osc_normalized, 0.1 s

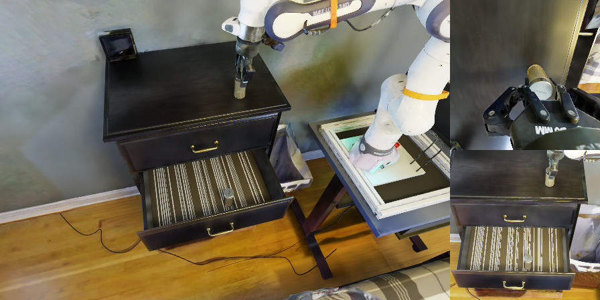R 529 -232 70, 9 1 -100, -1 100 1, 45. Camera 785 508 658, -16 -59 -79, -97 24 2

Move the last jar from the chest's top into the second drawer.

[0.007, 0.001, 0.000, -0.001, 0.014, 0.000, 0.89]
